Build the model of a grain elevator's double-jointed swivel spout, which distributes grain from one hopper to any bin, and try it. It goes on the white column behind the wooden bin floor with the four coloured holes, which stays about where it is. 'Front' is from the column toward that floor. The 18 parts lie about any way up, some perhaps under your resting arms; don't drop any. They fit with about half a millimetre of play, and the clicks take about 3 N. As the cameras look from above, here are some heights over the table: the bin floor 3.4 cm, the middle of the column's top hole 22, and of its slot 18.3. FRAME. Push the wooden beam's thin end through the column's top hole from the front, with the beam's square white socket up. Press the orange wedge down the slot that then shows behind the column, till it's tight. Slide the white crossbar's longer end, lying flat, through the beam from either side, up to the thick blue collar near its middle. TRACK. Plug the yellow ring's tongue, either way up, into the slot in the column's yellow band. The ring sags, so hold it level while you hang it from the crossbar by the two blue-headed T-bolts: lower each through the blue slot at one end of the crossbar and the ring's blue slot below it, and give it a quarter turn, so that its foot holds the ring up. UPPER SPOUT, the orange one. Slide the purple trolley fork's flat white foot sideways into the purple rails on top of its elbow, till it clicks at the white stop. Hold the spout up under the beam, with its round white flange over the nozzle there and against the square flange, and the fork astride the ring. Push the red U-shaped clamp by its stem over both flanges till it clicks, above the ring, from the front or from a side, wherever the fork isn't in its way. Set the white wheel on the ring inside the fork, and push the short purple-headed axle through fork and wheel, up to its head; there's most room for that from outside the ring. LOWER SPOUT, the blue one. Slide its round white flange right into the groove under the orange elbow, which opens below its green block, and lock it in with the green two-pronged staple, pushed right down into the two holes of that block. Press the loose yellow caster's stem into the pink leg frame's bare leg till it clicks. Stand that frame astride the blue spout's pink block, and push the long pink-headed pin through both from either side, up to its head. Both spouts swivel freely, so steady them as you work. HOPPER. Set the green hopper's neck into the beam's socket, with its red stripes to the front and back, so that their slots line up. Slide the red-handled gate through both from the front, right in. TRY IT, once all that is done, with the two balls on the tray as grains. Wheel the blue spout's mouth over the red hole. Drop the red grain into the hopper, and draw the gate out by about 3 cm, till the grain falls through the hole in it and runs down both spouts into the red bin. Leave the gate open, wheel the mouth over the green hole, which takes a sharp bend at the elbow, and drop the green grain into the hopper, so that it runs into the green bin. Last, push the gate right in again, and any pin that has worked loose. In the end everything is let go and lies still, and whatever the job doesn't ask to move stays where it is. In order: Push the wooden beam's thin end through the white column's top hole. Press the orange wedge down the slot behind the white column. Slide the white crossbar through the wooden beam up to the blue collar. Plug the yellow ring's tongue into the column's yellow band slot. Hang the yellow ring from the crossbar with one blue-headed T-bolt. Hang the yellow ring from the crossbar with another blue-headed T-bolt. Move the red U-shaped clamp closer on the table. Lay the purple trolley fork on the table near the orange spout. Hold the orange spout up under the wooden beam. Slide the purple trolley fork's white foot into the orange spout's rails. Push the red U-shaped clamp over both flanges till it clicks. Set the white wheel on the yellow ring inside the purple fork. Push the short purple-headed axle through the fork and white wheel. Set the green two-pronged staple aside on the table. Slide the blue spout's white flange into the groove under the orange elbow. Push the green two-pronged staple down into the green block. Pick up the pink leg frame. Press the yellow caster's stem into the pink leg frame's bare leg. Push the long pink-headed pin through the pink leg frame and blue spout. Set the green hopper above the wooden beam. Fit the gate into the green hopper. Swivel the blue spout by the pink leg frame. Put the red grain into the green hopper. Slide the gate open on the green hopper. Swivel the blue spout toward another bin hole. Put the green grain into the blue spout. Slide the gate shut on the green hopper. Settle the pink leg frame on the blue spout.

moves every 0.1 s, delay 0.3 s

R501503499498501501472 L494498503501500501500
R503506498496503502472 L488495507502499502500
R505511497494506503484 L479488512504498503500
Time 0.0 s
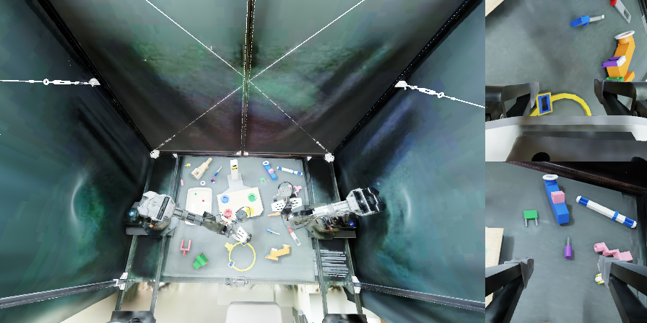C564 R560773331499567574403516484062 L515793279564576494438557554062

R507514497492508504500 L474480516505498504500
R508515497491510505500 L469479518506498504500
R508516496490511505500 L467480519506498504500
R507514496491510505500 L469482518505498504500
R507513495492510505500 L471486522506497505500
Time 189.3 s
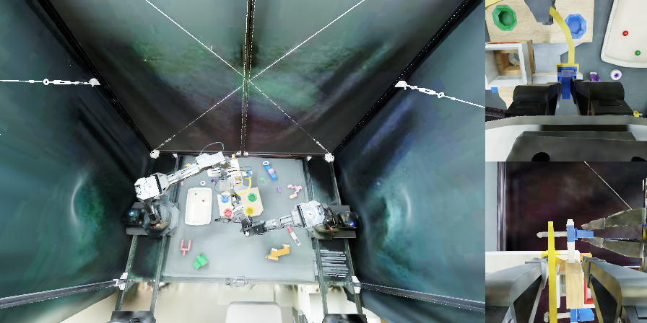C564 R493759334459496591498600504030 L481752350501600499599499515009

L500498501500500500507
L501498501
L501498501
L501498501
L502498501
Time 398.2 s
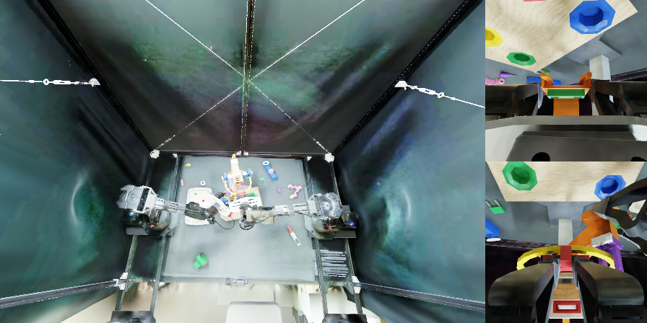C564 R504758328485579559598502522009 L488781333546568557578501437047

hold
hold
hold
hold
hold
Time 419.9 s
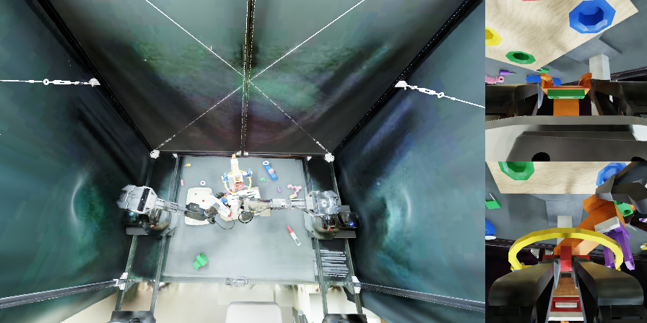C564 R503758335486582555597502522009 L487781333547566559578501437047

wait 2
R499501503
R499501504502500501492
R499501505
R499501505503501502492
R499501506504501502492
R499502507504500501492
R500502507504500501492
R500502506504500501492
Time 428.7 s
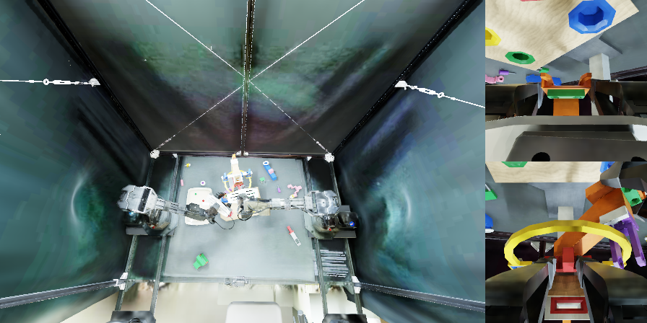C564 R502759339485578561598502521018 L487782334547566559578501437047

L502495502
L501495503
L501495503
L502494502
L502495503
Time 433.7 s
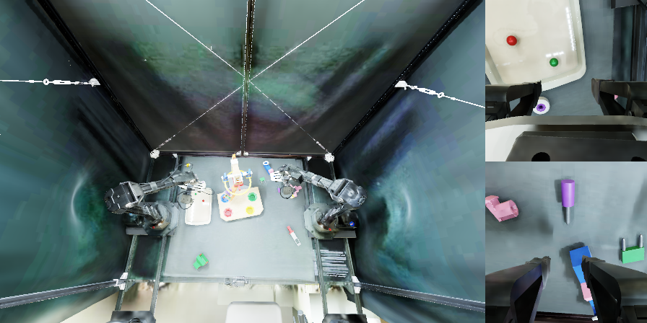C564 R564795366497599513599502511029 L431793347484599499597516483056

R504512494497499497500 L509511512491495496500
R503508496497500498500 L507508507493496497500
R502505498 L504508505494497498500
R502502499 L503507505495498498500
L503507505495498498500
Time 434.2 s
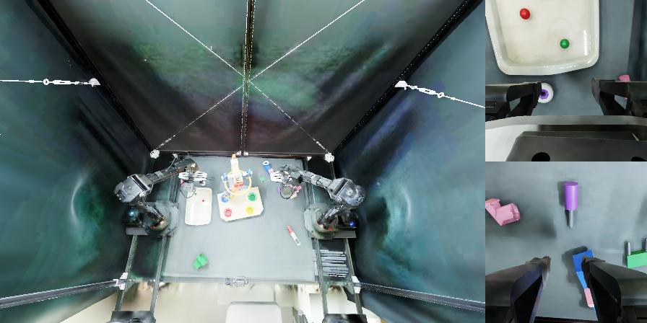C564 R565798365498599512599501511029 L434796356494598482600505491056

L502507504495498498500
L503507503496498498500
L502507503496498499500
L502506503496498499500
L501506502497498499500
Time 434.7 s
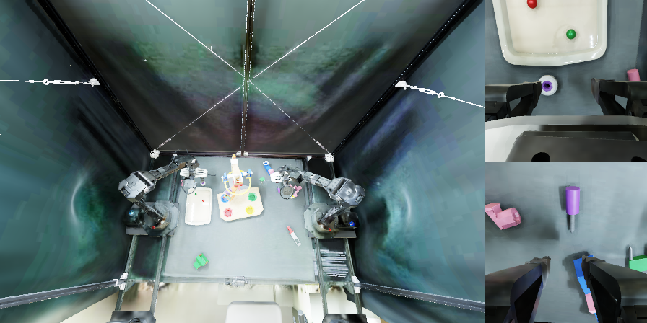C564 R565798364499599510599500511029 L435798359498597477600500494056

L500505499497498500500
L500504498
L500504497
L500504497
L500505497
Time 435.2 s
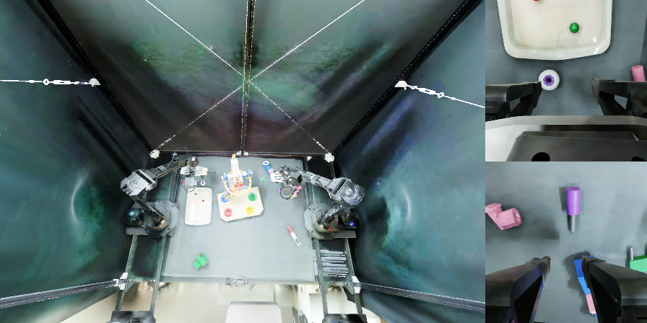C564 R566798364499599510599500511029 L436798361500597476600498496056

L500503497
L500502498
L499501498
hold
hold
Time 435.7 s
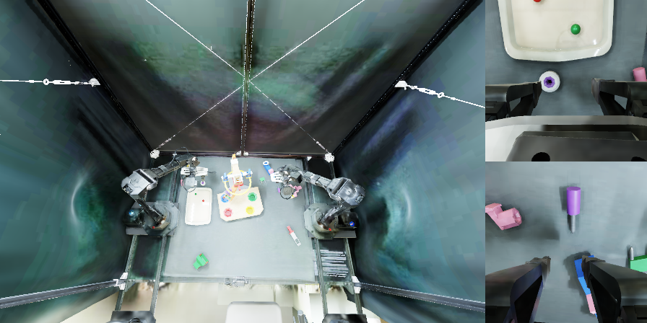C564 R566798364499599510599500511029 L436799361500597474600499496056

L503503501500501500489
L508505503500501500489
L514509505500502500494
L518511505
L517509503501503499500
L513509501
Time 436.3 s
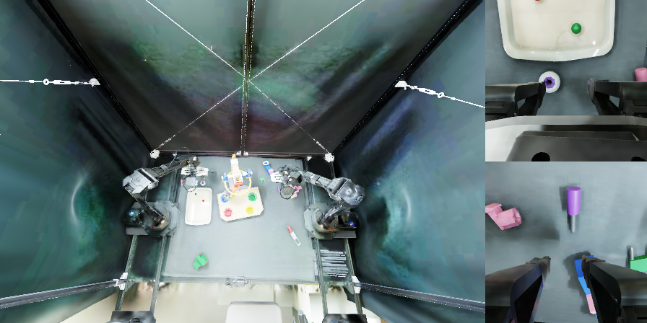C564 R566798364499599510599500511029 L437801361500596473600499496046

L509509499
L507509499
L506508498
L505506497
L503506495
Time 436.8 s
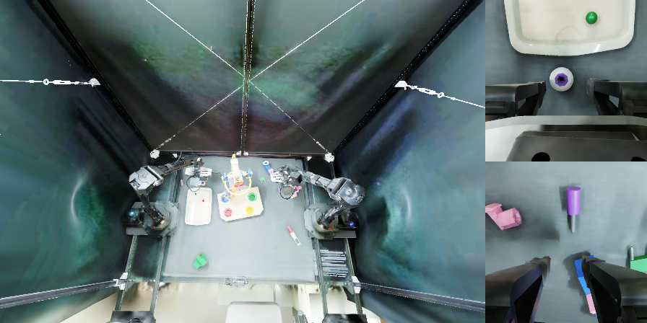C564 R566798364499599510599500511029 L441805363500596474600499495046

L503507495
L501508493
L501505494
L501503495
L501501495
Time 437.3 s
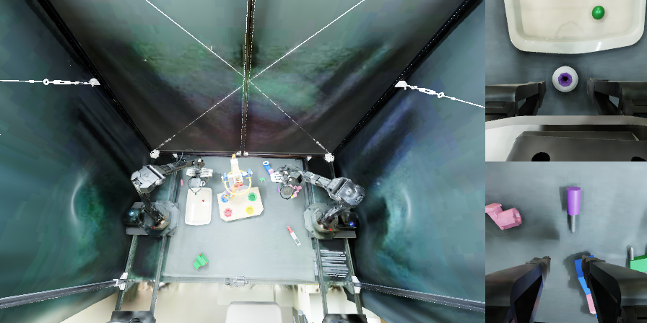C564 R566798364499599510599500511029 L442808363500597474600498495046

L502501496
L502501496
L502501496
L501500496
L500500498
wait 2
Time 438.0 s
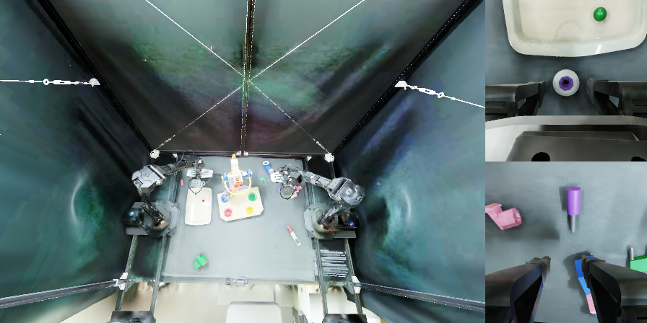C564 R566798364499599510599500511029 L442809362500597474600498494046

hold
L500499500500500500460
L500499500500500500460
L500499500500500500467
L500500500500500500471
L500499500500500500471
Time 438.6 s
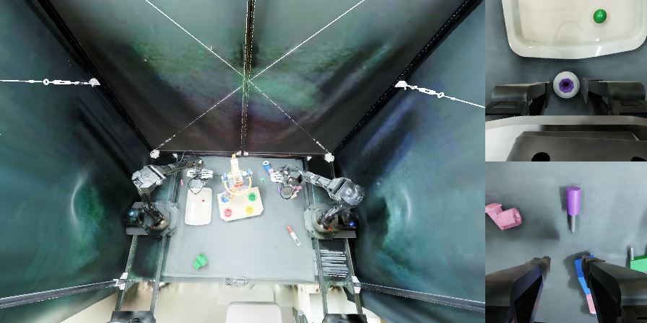C564 R566798364499599510599500511029 L442809361500596474600499494031

L500500500500500500471
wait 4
L501493501
L501486501
L500474497502501501490
L499465495504502503490
L495465487508504507490
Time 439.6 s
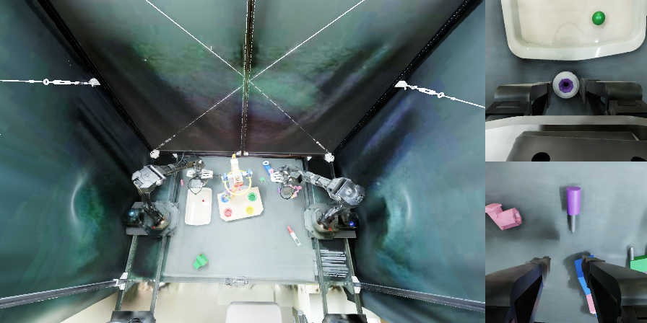C564 R566798364499599510599500511029 L442809361499596473600499494029

L491469480511506510490
L488476477514508511490
L485480477515508512490
L487483484517509512490
L489485488518509511490
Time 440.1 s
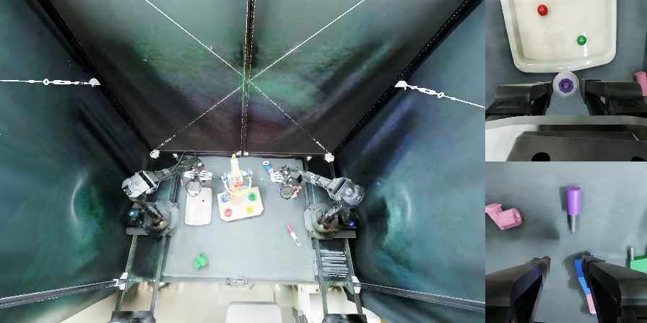C564 R566798364499599510599500511029 L440796355489598482599509489029

L493486493520509508490
L495485496520509507490
L501484499521510505490
L504484501521510504490
L509483501521510502490
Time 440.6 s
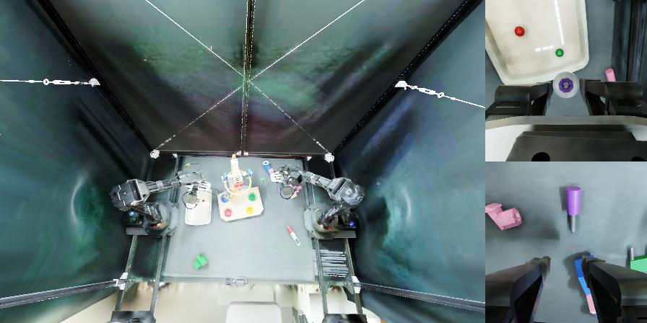C564 R566798364499599510599500511029 L436788347474596510594528482029

L512483501521511500490
L516482500521511498490
L519480499520511496490
L521479498520511494490
L522478496519512493490
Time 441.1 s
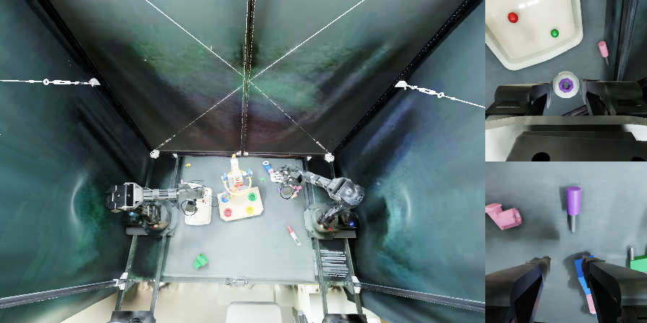C564 R566798364499599510599500511029 L440781346475587543590537479029

L523477493518512492490
L525476491518512490490
L527475491517512488490
L528476491516512487490
L529476492515512486490
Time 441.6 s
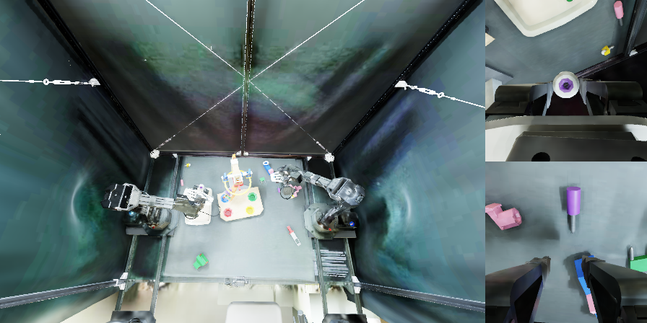C564 R566798364499599510599500511029 L449772343493573568590534474029

L531476492514513486490
L533476491512513485490
L535476490511514484490
L537477491510515484490
L539477492510515484490
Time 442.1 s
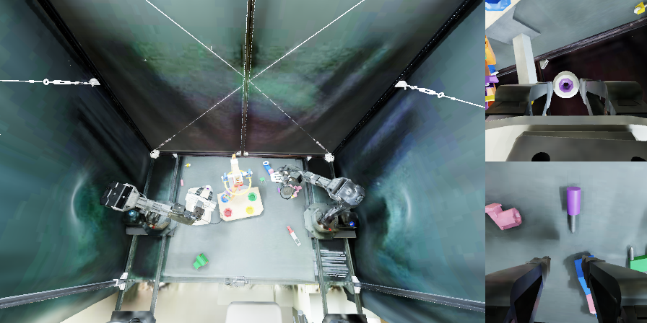C564 R566798364499599510599500511029 L460762338519555581591521464029

L540480495509515486490
L538484497508515489490
L532490498506512492490
L526496501505510494490
L522500501504508495490
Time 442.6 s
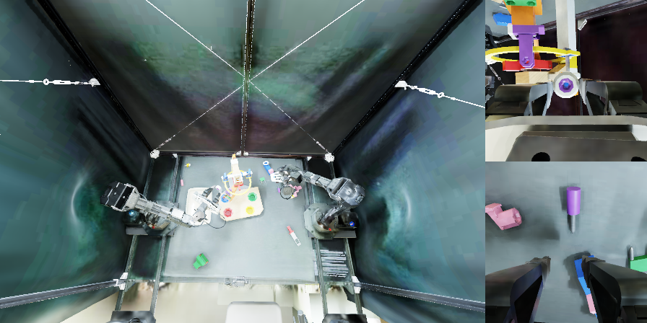C564 R566798364499599510599500511029 L475752335548537580585505447029

L519503501504507497490
L514503501503505498490
L509506501502503499490
L505509502
L503511503
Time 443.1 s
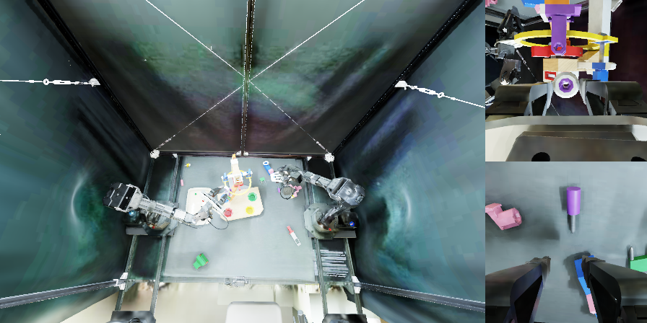C564 R566798364499599510599500511029 L485750334561528574577501436029

L503511503
L503511503
L502509504
L502505503
L501503504
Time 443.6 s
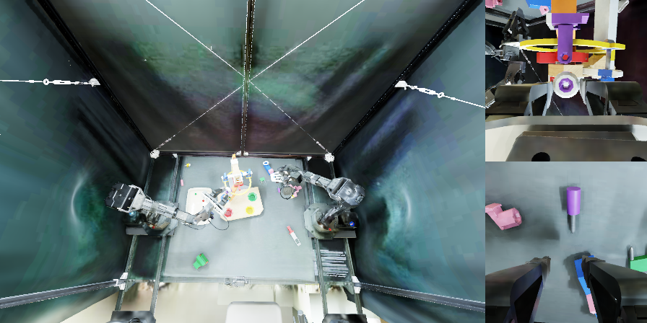C564 R566798364499599510599500511029 L486753334563527573575500434029

L501503503
L501503503
L502502503
L501502503
L501501502
hold
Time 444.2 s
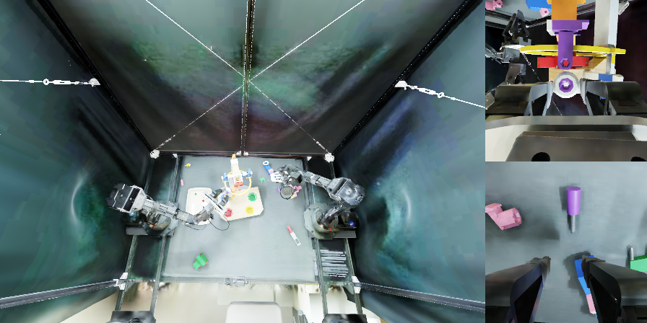C564 R566798364499599510599500511029 L487755334563527573575501434029

hold
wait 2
L502500500501499500490
L503499499501497499490
L503498499501497499490
L503496497
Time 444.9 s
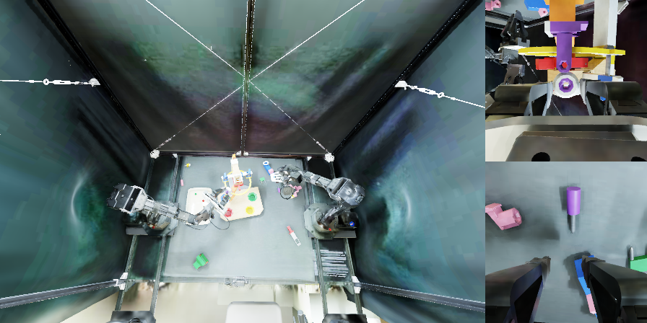C564 R566798364499599510599500511029 L487756335563526573576502435029

L503498496
L503499496
L503499496
L503500496
L503501496
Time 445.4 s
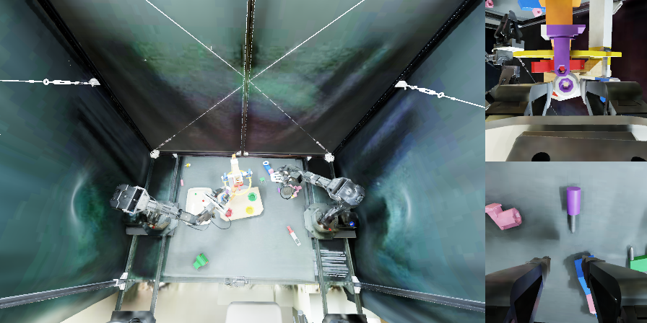C564 R566798364499599510599500511029 L487756335560526576578502438029

L502501496
L502502496
L501502498
L501503497
L501503497
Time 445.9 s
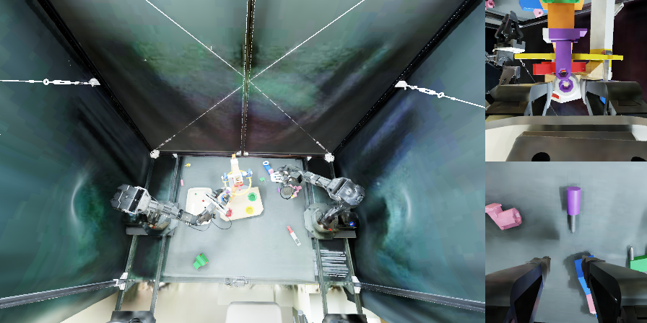C564 R566798364499599510599500511029 L487757335560525576578502438029

L500504497
L500504497
L500503498
L500504498
L500505498
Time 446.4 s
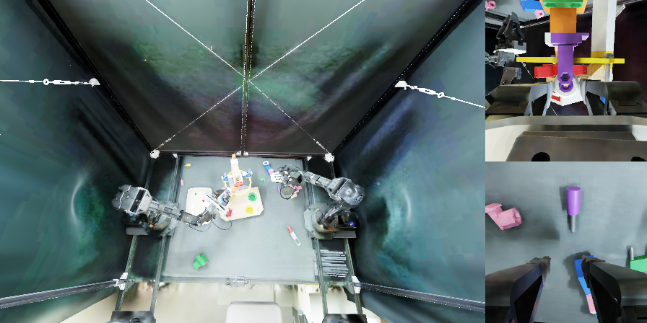C564 R566798364499599510599500511029 L487758335560525576578501437029

L500505497
L500505497
L500504498
L500504498
L500503498
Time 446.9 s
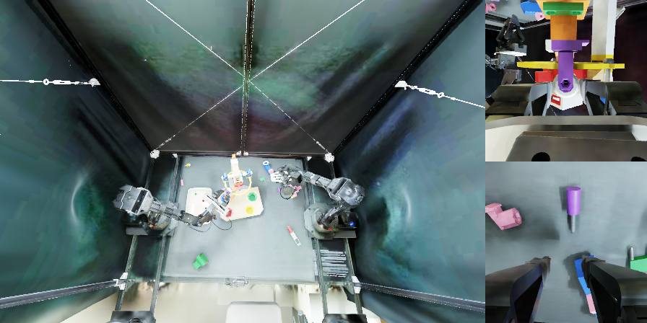C564 R566798364499599510599500511029 L488760335560525576578501437029

L500504498
L500505498
L499505498
L500500500500500500490
L500500500
